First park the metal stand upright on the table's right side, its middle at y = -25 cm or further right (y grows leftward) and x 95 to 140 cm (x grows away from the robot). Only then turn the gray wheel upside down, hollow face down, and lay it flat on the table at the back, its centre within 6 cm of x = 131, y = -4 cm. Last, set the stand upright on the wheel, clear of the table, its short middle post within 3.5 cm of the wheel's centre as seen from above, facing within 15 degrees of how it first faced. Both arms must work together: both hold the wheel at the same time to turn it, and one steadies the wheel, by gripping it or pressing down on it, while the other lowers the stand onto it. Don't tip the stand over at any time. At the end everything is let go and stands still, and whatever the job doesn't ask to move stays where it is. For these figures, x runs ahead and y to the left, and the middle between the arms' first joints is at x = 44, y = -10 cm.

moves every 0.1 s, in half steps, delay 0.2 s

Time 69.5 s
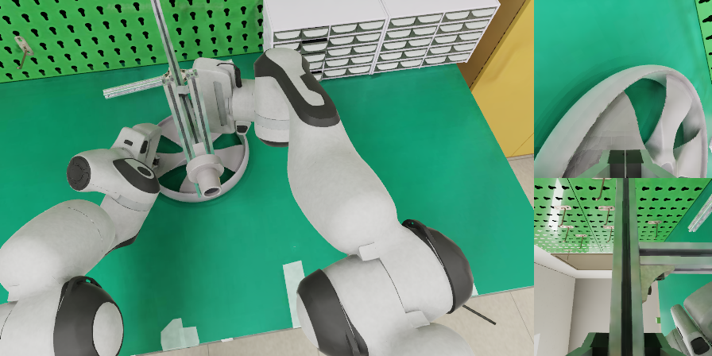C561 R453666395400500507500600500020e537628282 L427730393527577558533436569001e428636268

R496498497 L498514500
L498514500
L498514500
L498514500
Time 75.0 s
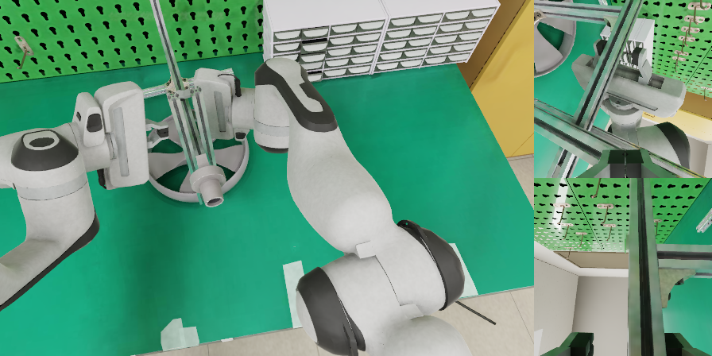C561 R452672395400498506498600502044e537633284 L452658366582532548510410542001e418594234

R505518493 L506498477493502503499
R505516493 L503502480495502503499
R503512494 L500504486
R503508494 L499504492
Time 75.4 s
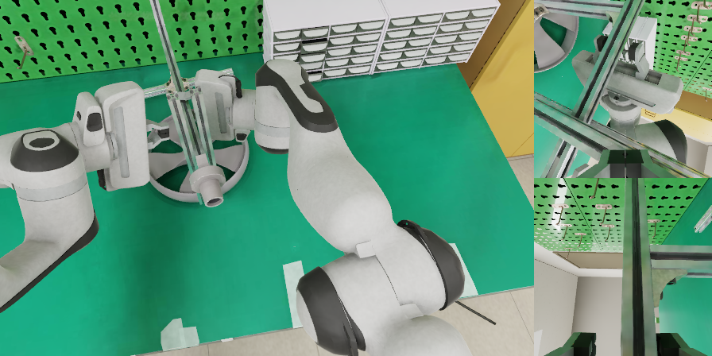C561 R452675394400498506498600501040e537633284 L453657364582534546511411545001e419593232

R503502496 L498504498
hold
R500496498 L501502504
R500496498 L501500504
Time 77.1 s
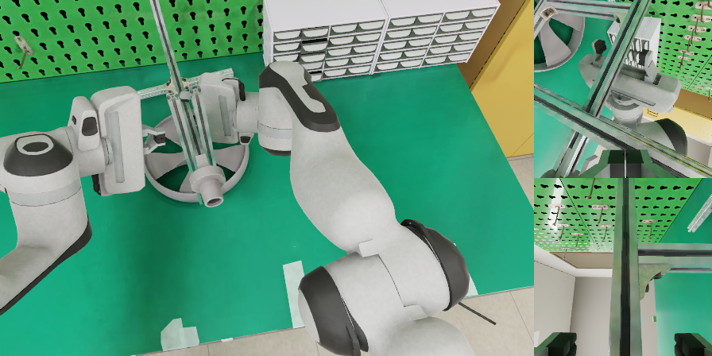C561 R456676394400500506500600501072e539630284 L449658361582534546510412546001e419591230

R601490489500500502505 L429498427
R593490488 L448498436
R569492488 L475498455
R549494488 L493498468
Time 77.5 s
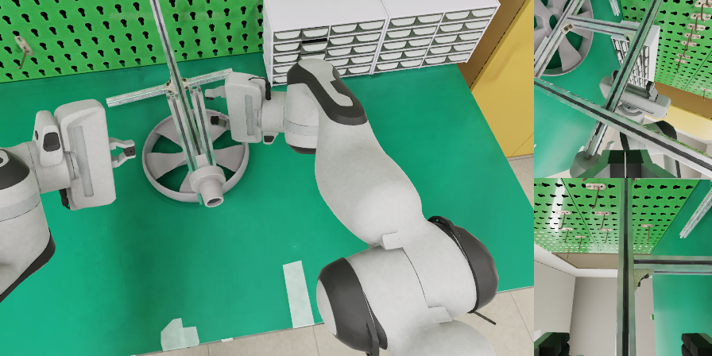C561 R473675394400500507500600501077e545625283 L436658353582533546510412546001e418589225

R526496490 L502500478
R510496492 L503500480
R503498494 L503500482
L503500484
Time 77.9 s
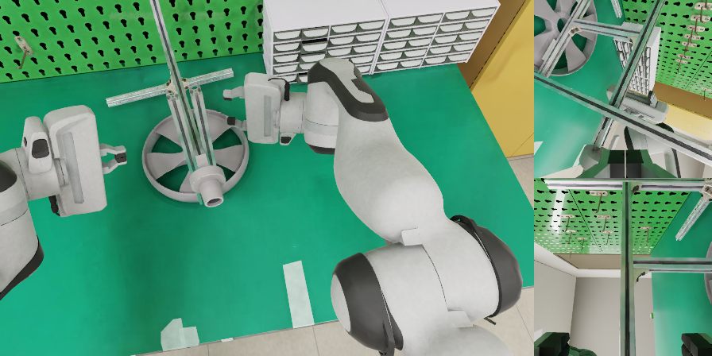C561 R477674392400500507500600501077e548622283 L435658351582534546511412546001e419588224

L500498486
L500498490
L499496496
hold
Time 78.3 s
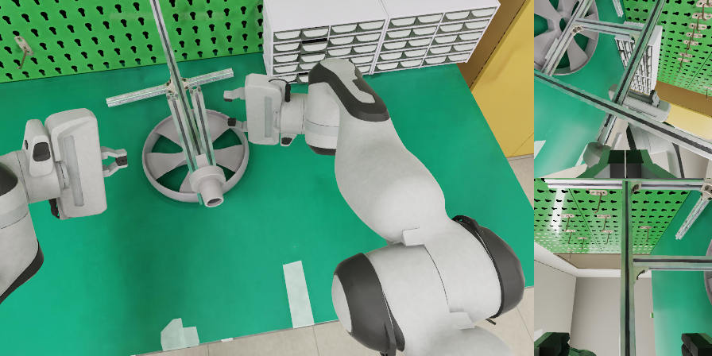C561 R477674392400500506500600501077e548621282 L435658349582535545512412546001e420587223

hold
hold
hold
hold
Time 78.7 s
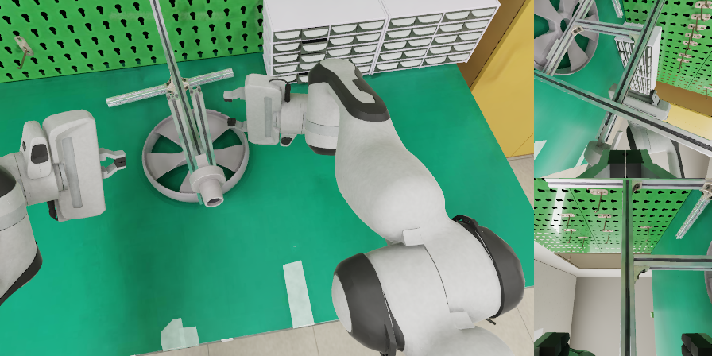C561 R477674392400500506500600501077e548621282 L435658349582535546512412546001e421587222

hold
hold
hold
hold
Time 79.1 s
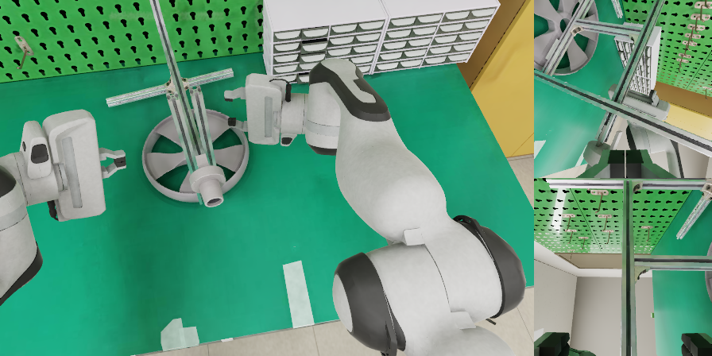C561 R478674392400500506500600501077e548622282 L435658349582535546512412546001e421587222

hold
hold
hold
hold
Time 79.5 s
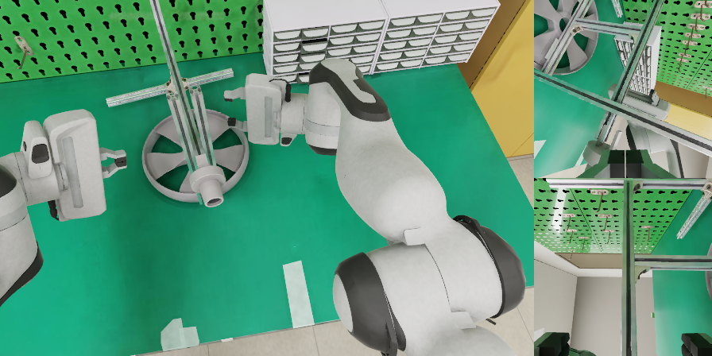C561 R478674392400499506500600501077e548622282 L436658349582535546512412545001e421587222

hold
hold
hold
hold
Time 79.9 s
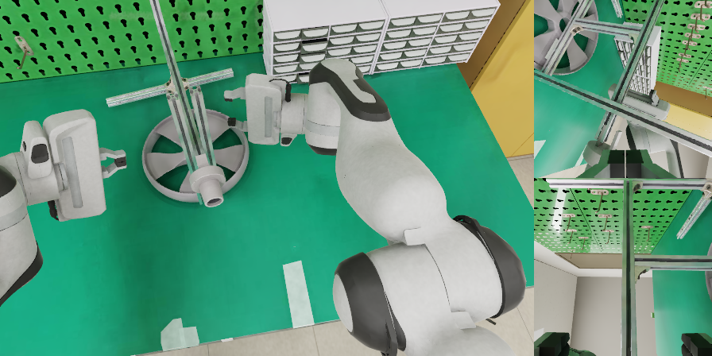C561 R478674392400500506500600501077e548622282 L436658349582534546512412546001e421587222

hold
hold
hold
hold
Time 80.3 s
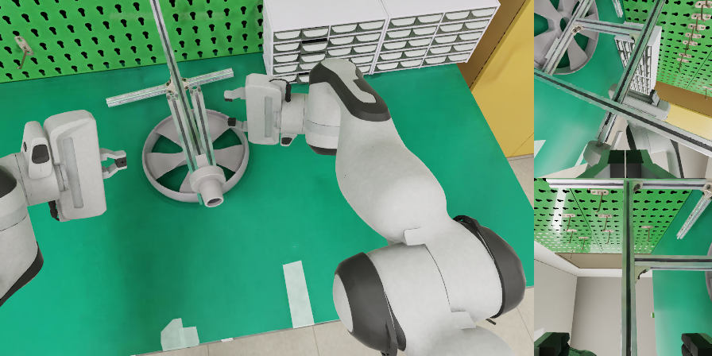C561 R478674392400500506500600501077e548622282 L436658349582534546511412546001e420587222

done
